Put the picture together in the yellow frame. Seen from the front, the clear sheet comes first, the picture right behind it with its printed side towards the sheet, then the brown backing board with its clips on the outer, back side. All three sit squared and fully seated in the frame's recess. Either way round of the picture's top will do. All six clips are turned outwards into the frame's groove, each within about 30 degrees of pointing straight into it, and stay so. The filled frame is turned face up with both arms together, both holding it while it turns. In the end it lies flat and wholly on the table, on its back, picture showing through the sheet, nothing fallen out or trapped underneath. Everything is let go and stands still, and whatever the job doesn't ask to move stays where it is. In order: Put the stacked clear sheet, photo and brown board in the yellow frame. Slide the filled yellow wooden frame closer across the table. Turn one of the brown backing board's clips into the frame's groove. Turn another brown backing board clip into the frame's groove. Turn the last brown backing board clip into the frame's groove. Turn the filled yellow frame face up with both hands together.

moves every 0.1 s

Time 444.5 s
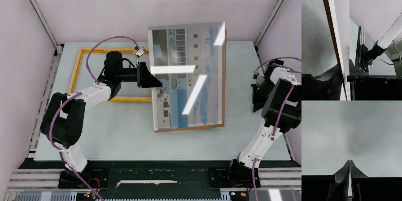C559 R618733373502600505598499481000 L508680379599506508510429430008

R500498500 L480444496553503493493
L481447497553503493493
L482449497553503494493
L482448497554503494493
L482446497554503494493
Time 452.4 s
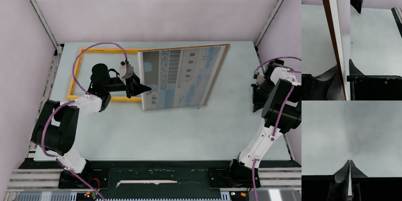C559 R618732373502600505598499481000 L498685377600499508508499400008

L502495498
L502495498
L502495498
L501496497
L501496497
L501496497
L500473498505501498493
L498451498509500497493
L496434498515499497493
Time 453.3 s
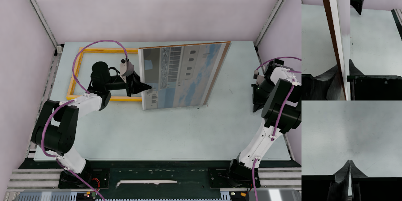C559 R618732373502600505598499481000 L498682378600499508508499400008

L494421496521499497493
L492431494527499498493
L493450495530499500493
L494475495529498503493
L495489497528498505493
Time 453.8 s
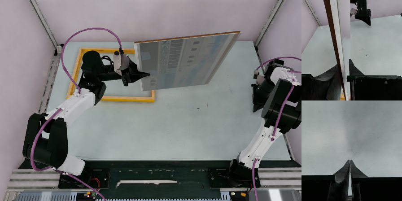C559 R618732373502600505598499481000 L496663378600496509510525404008

L495493498530498506493
L495489498533498505493
L495486497535498505493
L495485497536498504493
L495487496537498505493
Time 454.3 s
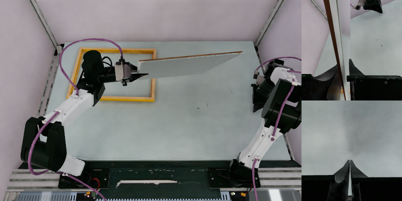C559 R618732373502600505598499481000 L495664379599501511509552415008

L495490495537498505493
L496493494536499505493
L496497493535499506493
L497501492534499506493
L497503492534499506493
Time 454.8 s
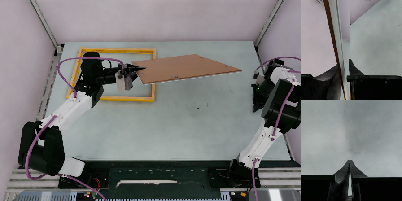C559 R618732373502600505598499481000 L493663381599503516507578438008

L497503492534499506493
L497500492535500506493
L497497491535500506493
L498495490536501506493
L498493489536501505493
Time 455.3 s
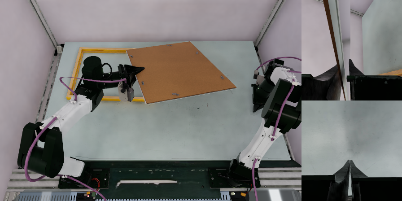C559 R618732373502600505598499481000 L492666383598507520501594465008

L498492489536501505493
L499482488536501503493
L500471487536502500493
L500455484536502497493
L500445481535503495493
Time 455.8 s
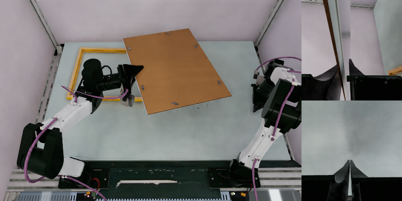C559 R618732373502600505598499481000 L491664383597506524496600491008

L500452480528503495493
L501463482522504496493
L502473484517504497493
L502480486514504498493
L502482486512504498493
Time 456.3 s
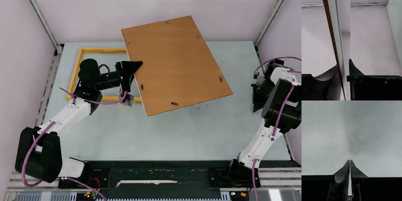C559 R618732373502600505598499481000 L491658382597501524498600503008

L502483486512504498493
L503482486512504498493
L503483486512503498493
L503483486511503498493
L502484486511503498493
L502484486511503498493
L502484486511503498493
L502484486511503498493
L502484486511503498493
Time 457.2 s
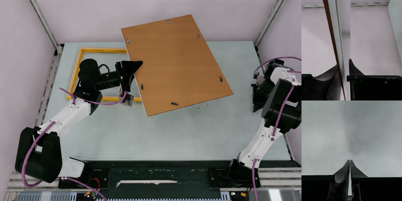C559 R618732373502600505598499481000 L491657382597500524499600505008

L502485487511503499493
L502488489509503499493
L501495493505502500493
L501501498
L500504500
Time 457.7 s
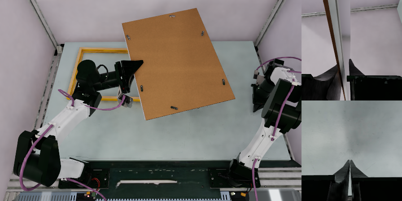C559 R618732373502600505598499481000 L491653378598497520500599514008

L500505501
L500505501
L500505501
L500505501
L499505501
L499504501
L499504501
L499503501
L499503501
L491511505498492499493
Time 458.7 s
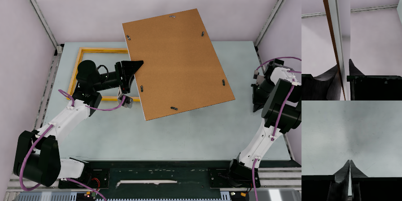C559 R618732373502600505598499481000 L491653378598497520500599515008

L482518510496485498493
L474524514495478497493
L469522519495473497493
L467518522496471496493
L465515522497470495493
